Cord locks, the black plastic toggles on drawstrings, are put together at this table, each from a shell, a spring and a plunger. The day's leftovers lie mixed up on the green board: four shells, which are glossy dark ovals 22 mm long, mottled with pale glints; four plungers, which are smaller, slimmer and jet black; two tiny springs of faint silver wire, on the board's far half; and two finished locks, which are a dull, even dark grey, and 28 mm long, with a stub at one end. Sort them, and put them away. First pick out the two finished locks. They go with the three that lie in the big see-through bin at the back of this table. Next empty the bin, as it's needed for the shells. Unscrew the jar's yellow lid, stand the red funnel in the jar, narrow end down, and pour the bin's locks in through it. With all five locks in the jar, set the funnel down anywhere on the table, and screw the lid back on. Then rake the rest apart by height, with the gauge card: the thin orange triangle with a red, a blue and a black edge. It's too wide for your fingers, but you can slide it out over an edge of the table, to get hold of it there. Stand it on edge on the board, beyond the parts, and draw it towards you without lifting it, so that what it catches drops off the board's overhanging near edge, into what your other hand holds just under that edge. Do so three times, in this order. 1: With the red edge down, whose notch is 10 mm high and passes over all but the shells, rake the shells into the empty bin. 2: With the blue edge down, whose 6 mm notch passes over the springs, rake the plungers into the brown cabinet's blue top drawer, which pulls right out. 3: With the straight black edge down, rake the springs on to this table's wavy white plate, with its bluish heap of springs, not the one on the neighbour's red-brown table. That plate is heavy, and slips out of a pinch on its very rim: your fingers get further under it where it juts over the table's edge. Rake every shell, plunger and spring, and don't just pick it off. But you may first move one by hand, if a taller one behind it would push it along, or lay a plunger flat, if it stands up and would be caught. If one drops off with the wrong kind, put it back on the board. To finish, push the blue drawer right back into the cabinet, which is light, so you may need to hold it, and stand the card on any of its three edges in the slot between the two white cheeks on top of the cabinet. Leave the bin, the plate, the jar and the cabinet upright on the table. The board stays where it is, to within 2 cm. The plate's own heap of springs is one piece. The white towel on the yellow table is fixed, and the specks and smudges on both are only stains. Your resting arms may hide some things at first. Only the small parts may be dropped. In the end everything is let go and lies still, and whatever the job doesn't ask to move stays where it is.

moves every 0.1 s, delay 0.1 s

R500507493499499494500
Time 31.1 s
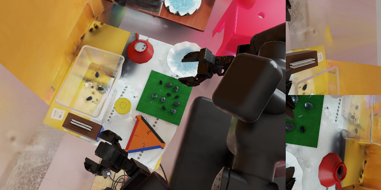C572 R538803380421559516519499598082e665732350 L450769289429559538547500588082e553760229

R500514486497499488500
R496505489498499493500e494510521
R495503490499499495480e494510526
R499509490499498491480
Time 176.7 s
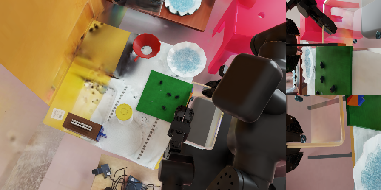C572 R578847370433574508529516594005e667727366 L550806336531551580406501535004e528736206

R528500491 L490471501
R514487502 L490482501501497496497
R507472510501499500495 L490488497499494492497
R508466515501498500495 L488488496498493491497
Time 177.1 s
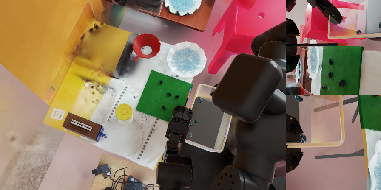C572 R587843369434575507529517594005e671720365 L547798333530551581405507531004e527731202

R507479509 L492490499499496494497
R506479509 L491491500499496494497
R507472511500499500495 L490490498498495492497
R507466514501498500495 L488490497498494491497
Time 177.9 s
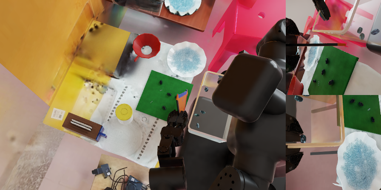C572 R591822377433574505526517595005e675699374 L542795329531551581406532516004e527727198

R504478509 L489492499499495494497
R505478509 L489493499499495495497
R506471511500498499495 L488492497498494492497
R506466514 L486492496498493491497
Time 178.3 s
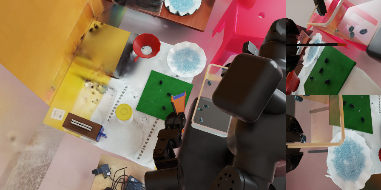C572 R593811381433574505525516595005e675688377 L540793326531550581410543507004e527725197

R504478510 L488493499499496495497
R504478509501498500495 L489493500499496495497
R506471512 L488491499498494492497
R506466515500498500495 L486492498497493491497
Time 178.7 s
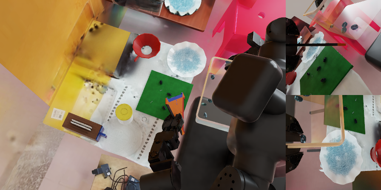C572 R595800386433574503523516596005e674675379 L537792324531550581416554499004e527724196

R505478510 L489493500499495495497
R502479511e494477495 L489493500499495495497
R501472514501499500495e492472493 L489492500498494492497
R500467518501498500495 L487493499497493491497
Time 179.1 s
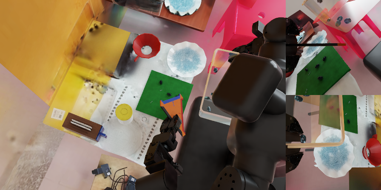C572 R596789390433574502521517596005e671664378 L535791322531550581423563490004e527722195

R500480511 L489493501499495496497
R489490513 L489494502499495496497
R478492517500498499495 L489493502498494492497
R470489520501497500495 L488493501498493491497
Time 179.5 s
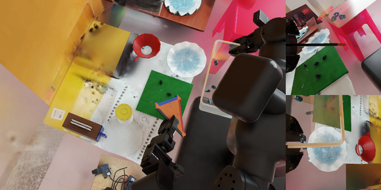C572 R593782396433574501521517596005e668657378 L532790321530551581431570482004e526721195

R482493512e497500508 L490493503499495495497
R481496512 L491494503499496495497
R475497517500499499495 L490494503498494492497
R466494520501497501495 L489493504498493491497
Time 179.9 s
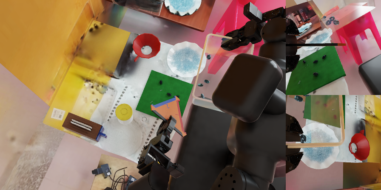C572 R584780402434575500520517597005e666657384 L530789320530551581441577474004e526721195

R478496513502497500495 L492493505499496495497
R479497514 L492494505499495495497
R474497517 L491493506498494492497
R467495520501498501495 L490494506498493491497
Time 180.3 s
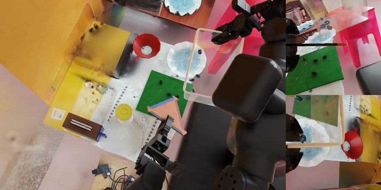C572 R574778408434575499518517597005e663659391 L529788320530551581453581466004e525721196

R479496514 L491494506499495495497
R479496515e497511512 L492495506499495495497
R474497519500499500495e494514518 L492494507498494492497
R466494522 L492494507498493491497
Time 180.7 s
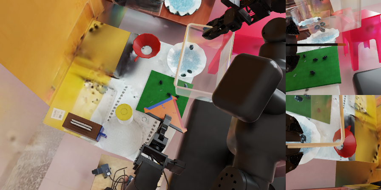C572 R564777413434575498517517597005e660663398 L527788321530551581465584460004e525722196

R479496516 L493495506499496494497
R479496515 L494496506499496494497
R473497517501499499495 L493495507498494492497
R465494520 L493495508497493491497
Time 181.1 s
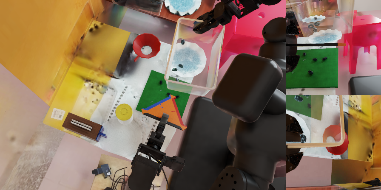C572 R554776419434575497516517597005e656668406 L525787322530551581478586454004e524723198

R477495515 L494496507498495494497
R477496514 L494496507499495494497
R471498514 L493496507498494492497
R463494515 L492496508497493491497
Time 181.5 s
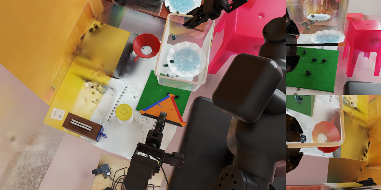C572 R543775424434575497515517597005e651672413 L524787324530551581492586449004e524724198

R476495511e489513512 L494496507499495494497
R475496509e488514511 L494496507499496494497
R469498508501501501495 L494496507497494492497
R461495508501501501495 L493495508497493491497
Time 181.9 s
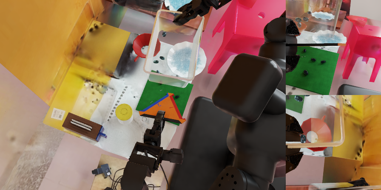C572 R532774428434575497515516598005e644678419 L523787325530551581505583445004e523725199

R475496508 L495495506499496494497
R474495506501502501495 L495496507499496494497
R468498504 L493497507497494492497
R460495501500501501495 L493496509497493490497
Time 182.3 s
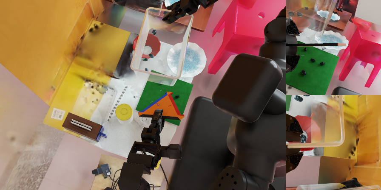C572 R520774429434575499517516597005e636682425 L521787327530551581518580443004e523725200

R474496504 L495497507499495494497
R474496505501502501495 L495497507499495494497
R468497504501503500495 L495497508497494491497
R460495500500502501495 L495496510497494490497
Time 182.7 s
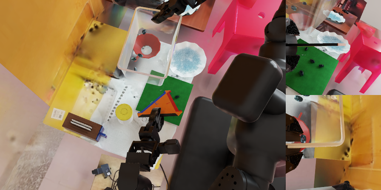C572 R509774429434575501519516597005e626687429 L520786329530551581532574441004e523726201

R474495503 L496496508499496494497
R475496504501502501495 L495497508498495494497
R468497504501503501495 L494498510497494492497
R459495500 L495496512497494490497
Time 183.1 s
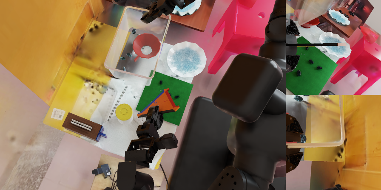C572 R497773429434575502522516596005e616691431 L518787331530551581545567441004e523728202

R474495503500502501495 L497496509498496494497
R474495504 L496497509499496494497
R467496503501503500495 L495496512498494491497
R460495501501503501495 L494497514497493490497
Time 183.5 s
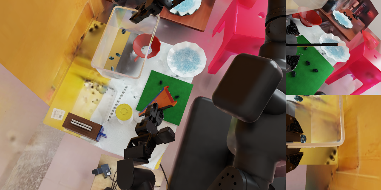C572 R485773429434575504524516596005e606694432 L517787334530551581556559442004e522729204

R474495502 L495496510498496495497
R475496504500502501495 L496495511499496494497
R467496503500503500495 L494496514498494491497e501510509
R460494501e462500495 L494497516497494491497e500511511
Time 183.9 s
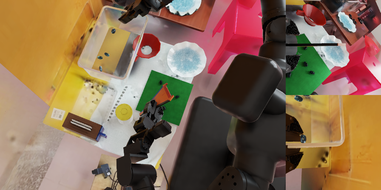C572 R474773428434575506526516595005e595697432 L516787338530551581567549444004e522731207

R473494503e476496496 L495497511498496494497
R478505506501503501495 L494496512498495493497
R475517504500503500495 L492498516497493491497
R473521499 L493497518497493491497
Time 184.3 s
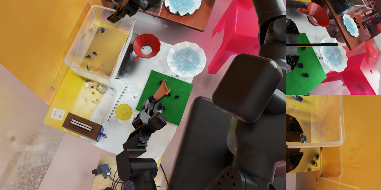C572 R462773429434575507529516594005e584698429 L515788342531551580576537447004e522734210

R485527502 L493496517497494491497
R495533505 L493496518498494490497
R501539503 L492497518498493490497
R501526501 L494497512498495494497
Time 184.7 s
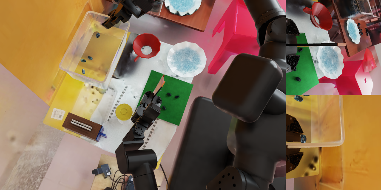C572 R456785428434575507529516594005e576703426 L514789348531551580585523453004e520737216

R500524501 L493497514498495494497
R498527502 L492498518497494491497
R500531500 L493497518498494491497
R501519501 L493496512499496495497
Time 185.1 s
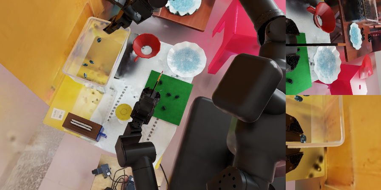C572 R456796428434575507529516594005e574708424 L512790353531551580590510458004e520740221

R499508503 L494503507499497497497
R498505502 L495509506500498498497
R499506500 L496511506500498498497
R499505500 L498509505
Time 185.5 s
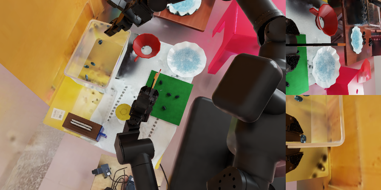C572 R457801429434575508529516594005e573710423 L511794356531551581592505462004e520742224

R499503501 L498506505500499499497
R498502501 L498505504
R498503500 L498504504500499499497
R498503500 L498504504
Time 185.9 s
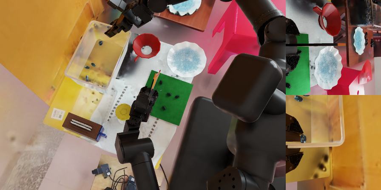C572 R457802428434575507529516594005e572711423 L510798356531551581593503462004e520743226

R499503501 L498504504500499499497
R499502501 L498502504
R499500501501501501529 L498499503
R499500500501501501529 L498497503
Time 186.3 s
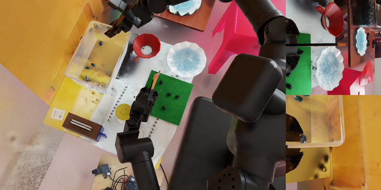C572 R456803429434575508529516594007e572711422 L510800357531551580593502463004e521744227

R501501500500500500524 L498497503
R501502502500500499510 L499497503
R501502503 L499496503
R500501502 L498496502
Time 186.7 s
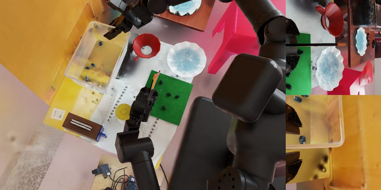C572 R456803428434574508530517594032e572711422 L510800357531551580593502463004e521744227

L498496502
L498496503
L498496503
L498496502
L498496502
L498496503
L498496503
L498496502
L498496502
L498496503
L498496503
L498496502
L498496502
L498496503
L498496503
R502485503 L498496502
R503470505 L498496502
R501461508 L498496503
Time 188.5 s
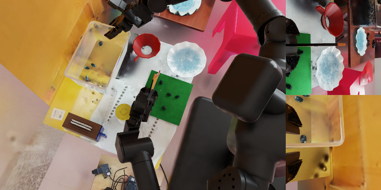C572 R457800429434575508530516594033e573710423 L510800357531551580593502463004e521744227

R500474503 L498496503
R509479497500495502500 L498496502
R520478492500489503500 L498496502
R517482496500492502500 L498496503
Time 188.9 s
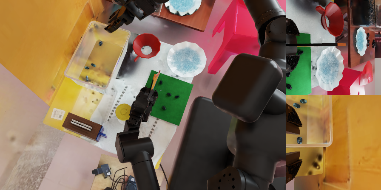C572 R460788430432573505524516596033e579704427 L510800357531551580593502463004e521744227

R520493490500489503500 L498496503
R526498482500483504500 L498496502
R534501485499483504500 L498496502
R532501482499482504500 L498496503
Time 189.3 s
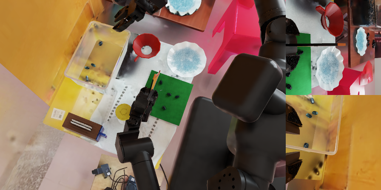C572 R469784426428569492504517599033e590701430 L510800357531551580593502463004e521744227

R532501482500482504500 L498496503
R532501482499482504500 L498496502
R532503482499482504500 L498496502
R531504482499483504500 L498496503
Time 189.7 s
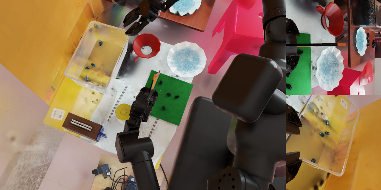C572 R481783419429564472476516596033e600699432 L510800357531551580593502463004e521744227

R530506480499483504500 L498496503
R530507480500482505500 L498496502
R529509479500482504495 L498496502
R529511480499483504495 L498496503
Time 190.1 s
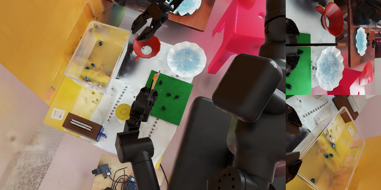C572 R492784410434559453450513586032e606699432 L510800357531551580593502463004e521744227

R528511479499483504500 L498496503
R529512480500483504500 L498496502
R527511479500483504500 L498500503
R527511479499482504500 L498505503
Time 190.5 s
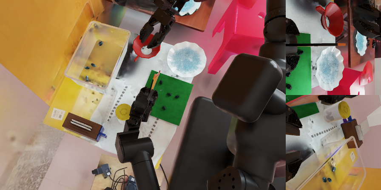C572 R503787402445554437429508570029e606701432 L510800357531551581593502463004e521744227

R527511478499482504500 L498508503
R528511479500483504500 L499507502
R526512476500483504500 L499506503
R521513475500485503500 L498506503
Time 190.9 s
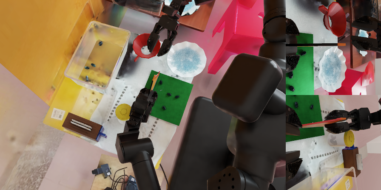C572 R514791392459551424413503549029e604704431 L510804357530551581593502463004e522745228

R515511481499489502500 L498503503
R506510484499495501500 L498501502
R500512485
R499510484e490502499
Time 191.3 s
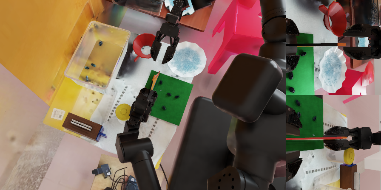C572 R517795385467549419407500537029e600708430 L510805358531550581593502463004e522746229

R500508487e490501499
R500505490500498500500
R500504492
R499504493
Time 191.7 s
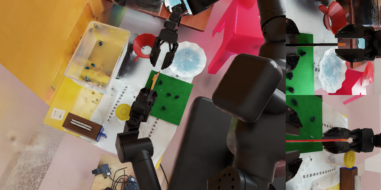C572 R517798380468549419407500536029e597709430 L510805358531550581593502463004e522746229

R500504494
R501505493
R501506492
R502504494
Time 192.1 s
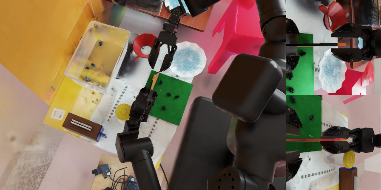C572 R515799378468549419407499536029e596709429 L510805358531550581593502463004e522746229

R503502497
R503501499
R503501499
R503502500
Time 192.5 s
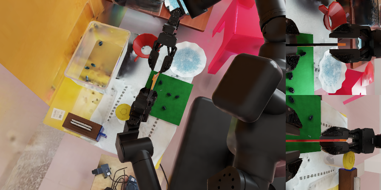C572 R515799377469549419407499536029e595710429 L510805358531550581593502463004e522746229

R502502501
R502501500
R503501499
R503501499
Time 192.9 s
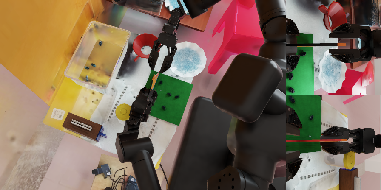C572 R515800377468549419407499536029e595710429 L510805358531550581593502463004e522746229

R502501499
R502501500
R502501500
R502501499
R502501499
R502501499
R500505494
R499510488
R501509490
R501508493
R499507493
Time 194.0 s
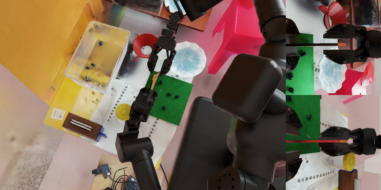C572 R514802374468549419407499536028e593712428 L510805358531550581593502463004e522746229

R500507491
R502505495
R502505495
R501505495
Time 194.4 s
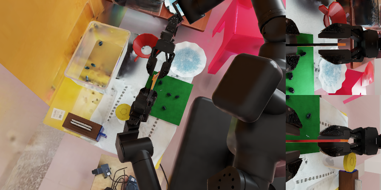C572 R513804371468549419407499536028e592713428 L510805358531550581593502463004e522746229

R500505493
R500505494
R502504495
R503503498500500499471
